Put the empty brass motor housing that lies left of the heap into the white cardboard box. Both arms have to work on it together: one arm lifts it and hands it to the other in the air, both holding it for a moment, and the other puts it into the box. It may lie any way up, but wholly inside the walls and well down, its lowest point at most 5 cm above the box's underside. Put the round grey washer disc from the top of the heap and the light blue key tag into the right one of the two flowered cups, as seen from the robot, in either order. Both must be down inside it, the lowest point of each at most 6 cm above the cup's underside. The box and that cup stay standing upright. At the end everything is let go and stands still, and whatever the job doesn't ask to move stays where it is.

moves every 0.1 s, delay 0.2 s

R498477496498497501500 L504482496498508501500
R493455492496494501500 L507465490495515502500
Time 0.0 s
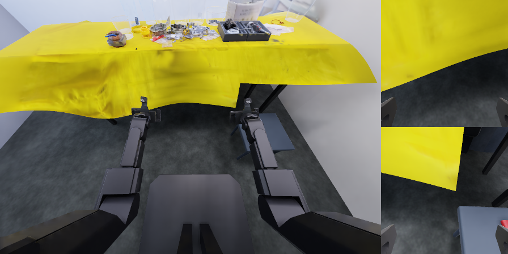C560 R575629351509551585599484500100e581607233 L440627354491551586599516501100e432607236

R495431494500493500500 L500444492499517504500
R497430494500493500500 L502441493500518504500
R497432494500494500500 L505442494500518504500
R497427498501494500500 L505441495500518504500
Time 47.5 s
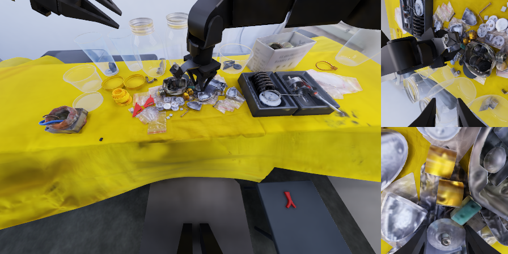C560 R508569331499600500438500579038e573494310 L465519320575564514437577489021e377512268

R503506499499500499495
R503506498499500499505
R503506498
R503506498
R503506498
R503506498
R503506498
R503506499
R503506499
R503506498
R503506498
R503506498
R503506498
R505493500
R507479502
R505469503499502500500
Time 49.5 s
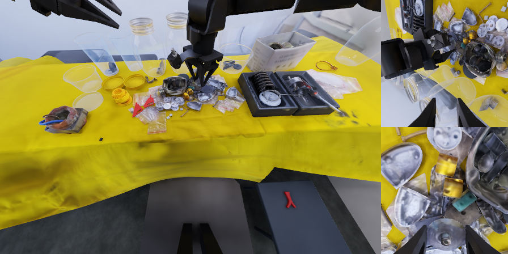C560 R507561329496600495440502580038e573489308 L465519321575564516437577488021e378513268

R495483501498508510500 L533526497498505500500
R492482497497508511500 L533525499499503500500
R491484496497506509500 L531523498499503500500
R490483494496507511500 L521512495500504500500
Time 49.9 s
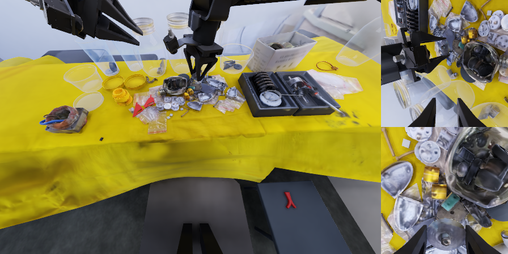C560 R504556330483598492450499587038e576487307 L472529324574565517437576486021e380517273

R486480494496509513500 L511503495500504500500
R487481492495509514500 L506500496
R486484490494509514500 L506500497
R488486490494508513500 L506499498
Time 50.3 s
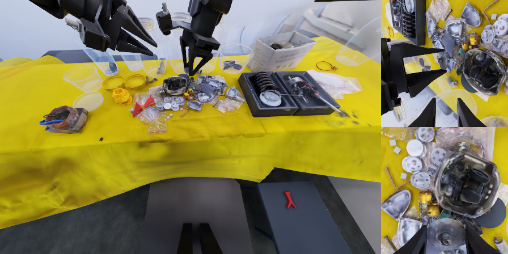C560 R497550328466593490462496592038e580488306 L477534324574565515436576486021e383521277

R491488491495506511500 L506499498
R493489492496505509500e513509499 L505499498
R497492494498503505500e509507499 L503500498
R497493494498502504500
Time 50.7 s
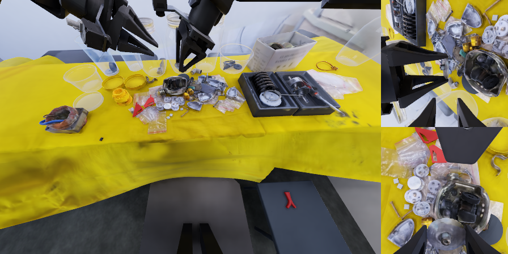C560 R491546326449585488474498597038e585490305 L478534323575565514436576487021e384521278

R497492496498503505500
R497491496498502506500
R498493496498503505500
R497492496498503505500
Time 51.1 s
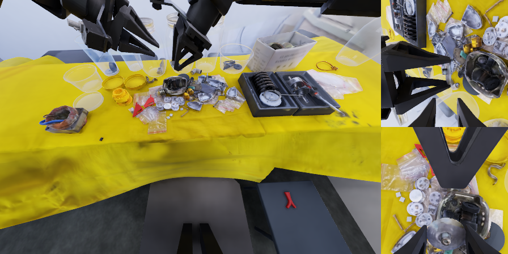C560 R489544325443581488478499598038e587493305 L479534323575565514436576488021e384521278

R497492494498502505500
R500494497499502503500
R503496497
R503496498
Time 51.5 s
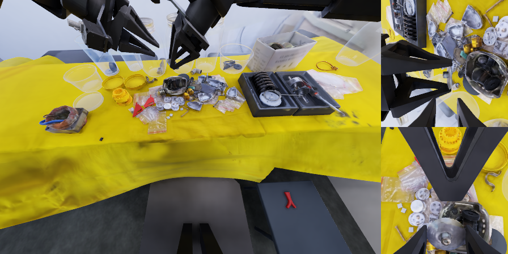C560 R486542324437577489483500599038e588494305 L479534323575565514436576488021e384521278

R503496499
R503496499
R503496499
R502496499
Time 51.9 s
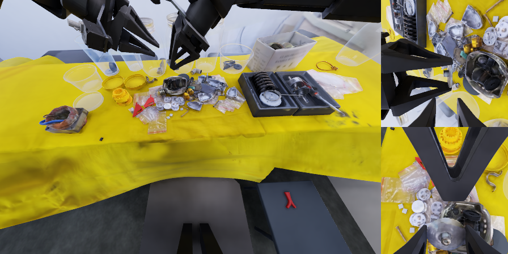C560 R487542324437577489483500599038e588494305 L479534323575565514436576488021e384521278

R500497499
R500497500
R500498500
R500498500
R500498500
R500498501
hold
L506504499
L510509498
L511510496
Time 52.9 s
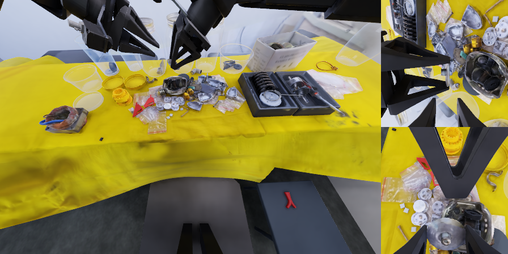C560 R487542323437577489483500599038e589494305 L479534323575565515436576488021e384521278

L508508496
L506505498
L506504498
L506503499
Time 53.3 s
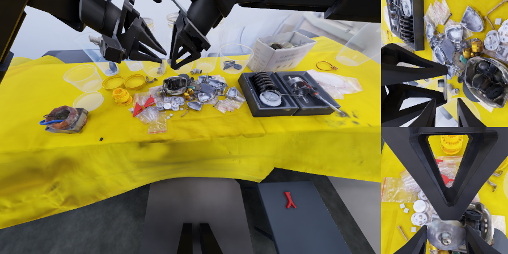C560 R487542323437577489483500599038e589494305 L483538323574565514436576488021e386524280

L506503499
L506504499
L504503499
L502501499
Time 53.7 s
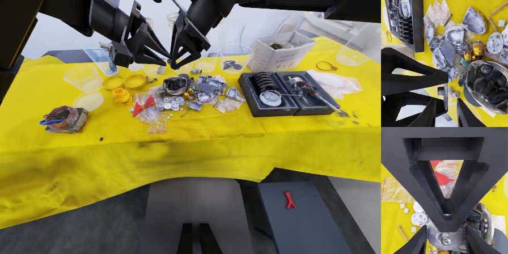C560 R487542323437577489483500599038e589494305 L485540323574565514436576488021e387525282

hold
L500499500499500499479
L500499500499500499479
L499500500499499500493
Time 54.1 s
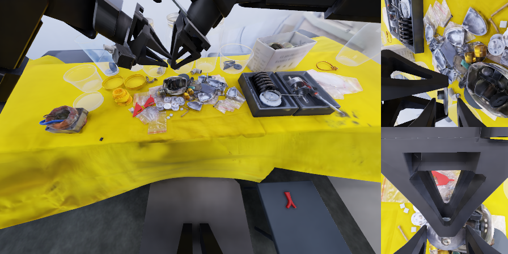C560 R487542323437577489483500599038e589494305 L486540323575565514436576488014e388526282

hold
hold
hold
hold
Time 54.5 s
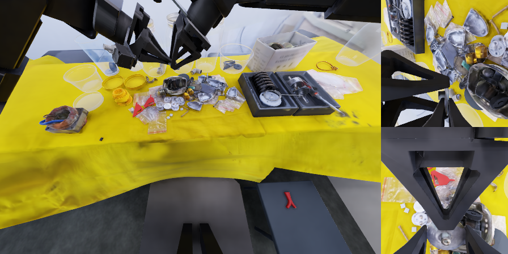C560 R487542323437577489483500599038e589494305 L486540323575565514436576488004e388526282

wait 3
R500500500500500500519
R500499500500500500519
R500499500500500500512
L501497501
L500497501
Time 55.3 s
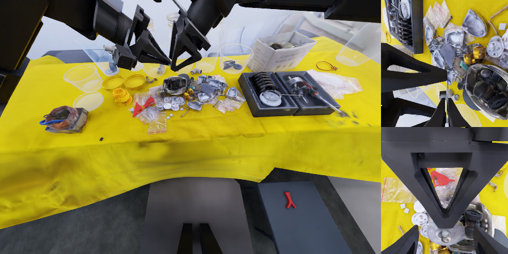C560 R487542323437577489483500599055e589494305 L486541322575565514436576487003e388526282

L500497500
L500497500
L500498500
R509493501500499498500 L488490501
R518486503501497496500 L476481501
R522482508503498496500 L467477505502498502497
R520485513505498494500 L464479514503500507497
R516494509506496490500 L465484521503502511497
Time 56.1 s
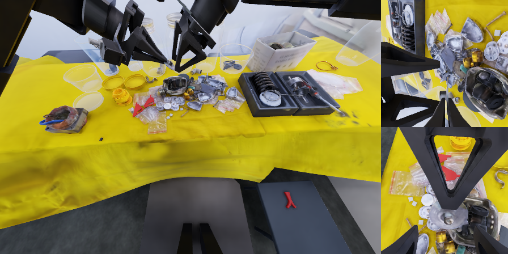C560 R491540321440579485478502598055e590493304 L482537320576565510436576488003e386523280

R510498507504496490500 L469488521501501510497
R510501506504495490500 L467489521501500510497
R509504505505494489500 L465491524501501511497
R509503505505494489500 L466488524501501510497
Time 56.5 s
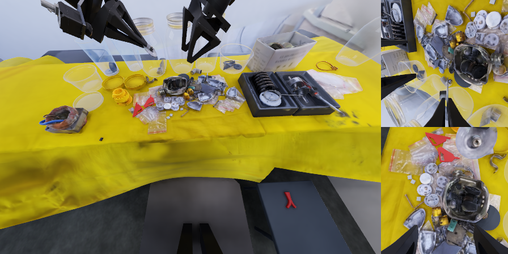C560 R497537324450586487472498596055e590488302 L471532325567574507426567496003e383511277

R510502506505494489500 L465488525500500510497
R511502507505494488500e488491501 L464489525501501511498
R510503506505494489500 L467489525501501510497e505468495
R508503507505494489500 L470489525501502511498e509466498
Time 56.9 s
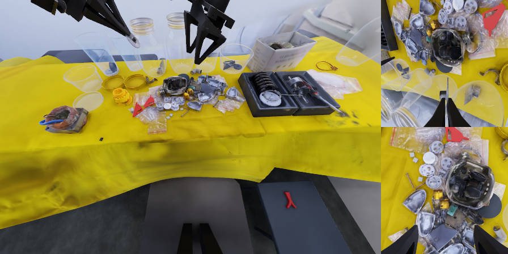C560 R502539325465593488462497592055e586485302 L460528333554584503416554503003e384501276

R510504508506493487500 L467489528501502513498
R507502507505494490500 L478492524501501510498
R507503508505495490500e481482497 L482494526502500510498
R510506510506494487500e477479497 L480493530503502512498e522466507
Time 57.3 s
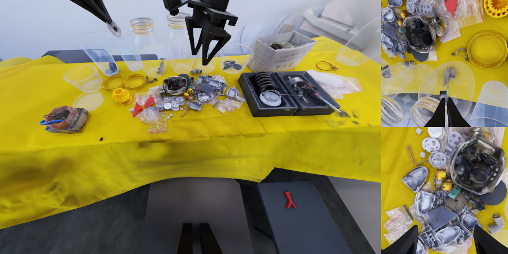C560 R506541327480598492452498588055e582482303 L448525341540592501409540509003e387490275

R508503510506494488500 L480491530503500511498
R505504509505492492500 L483495532504498511497
R507506511505490493500 L486500536505499513497
R504506509504492495500e489498502 L491500532504499511498e529480515
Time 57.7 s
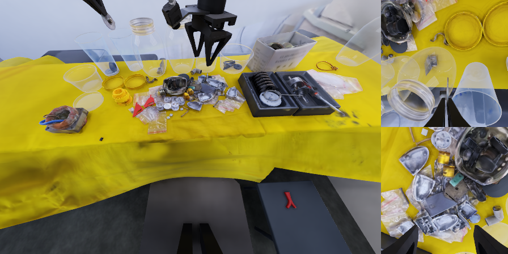C560 R509543330494600497443499582055e576478303 L441524352526597503404525514003e395481279

R501507509504491497500e491502503 L492498533504499511497e533479516
R503508508504487496500 L488497536505499514498
R501507508503490498500 L491498534505498511498
R497511507502488499495 L496499518503498505498
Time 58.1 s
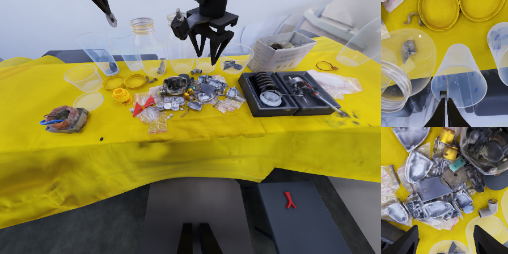C560 R513545334502600506431497572055e573478303 L438526364509599508402508517003e405476285

R499513510504483498495 L495500506e508493502
R496515511503482499493 L495502501e506493500
R495516511503483499500 L496499501
R494510510503482499500 L500491502
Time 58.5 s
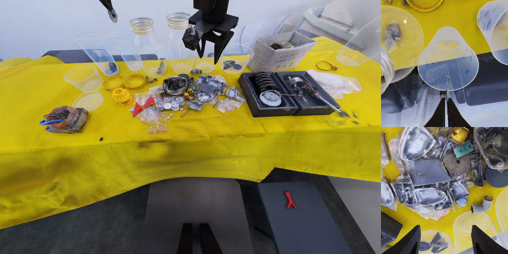C560 R515549339504599514417496555050e574485306 L436527370503599511401501516003e411475289

R493508505504479498500 L501492503
R491505504506477497495 L501495502
R491512500504478497495 L500497501
R504514505506481493495e487471490 L500498500
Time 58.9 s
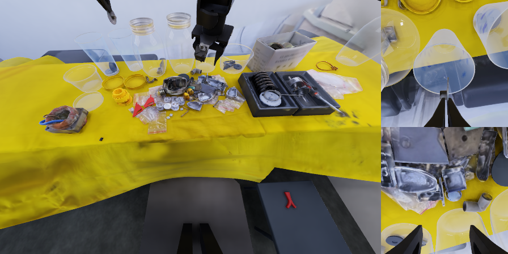C560 R514554347500598522406493534045e573486307 L436527370501599511401500516003e412474289

R507509508505486494500e489475491
R508504508505489494500
R503504503502494496500
R503505501501495496500
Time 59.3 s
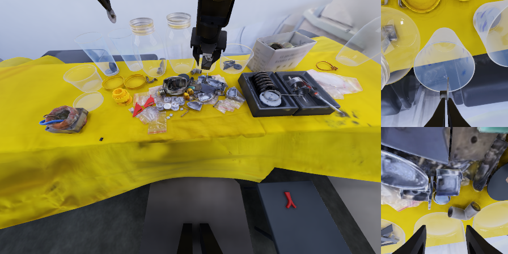C560 R513558350497596528401494509039e570480305 L436526370501599511401500516003e412473289

R500503504503493497500
R502503504503493497500
R502503504503493497500
R503503505503493497500
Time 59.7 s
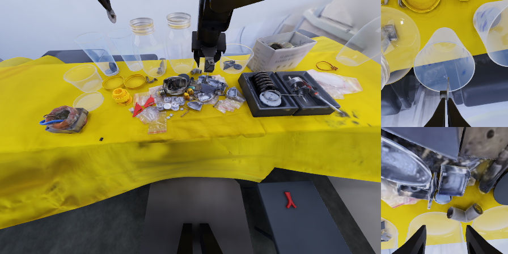C560 R513561352496595530400496500039e569479305 L436526370501599512401500516003e412473289

R504502503502495497500
R505499501501498497500
R503498500e502500500
R502497500e502501500
